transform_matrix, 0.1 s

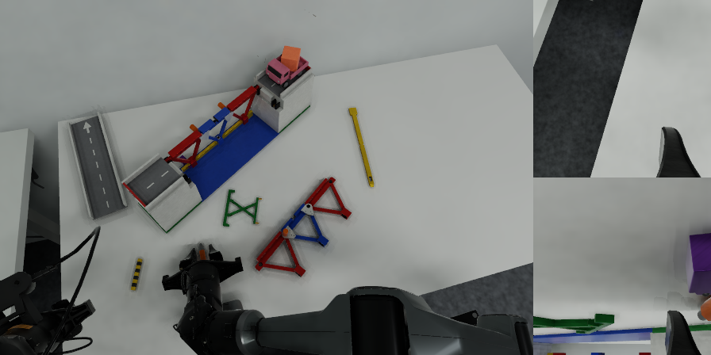R 295 133 20, 72 -2 -70, 2 100 -1, 28. L 224 364 124, 39 11 -92, 27 -96 0, 37. Camera 98 54 740, 41 -11 -90, -26 -97 0
right matrix: -0.698 0.017 0.716 0.295 0.003 1.000 -0.020 0.133 -0.716 -0.012 -0.698 0.020; gripper: 0.028
left matrix: 0.881 0.271 0.387 0.224 0.248 -0.963 0.108 0.364 0.402 0.001 -0.916 0.124; gripper: 0.037

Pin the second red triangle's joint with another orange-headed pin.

right matrix: -0.705 0.002 0.709 0.294 0.001 1.000 -0.003 0.136 -0.709 -0.001 -0.705 0.014
left matrix: 0.882 0.270 0.386 0.224 0.247 -0.963 0.109 0.363 0.401 0.000 -0.916 0.124
